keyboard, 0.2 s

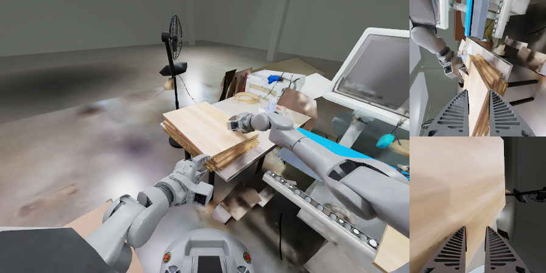R 158 496 802, -25 54 80, -17 -84 51, 42. L 6 443 439, 42 37 83, -17 93 -33, 45. Base. Camera 665, 1 59 81, 100 -1 0

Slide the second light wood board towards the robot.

R> a1 s15 z4
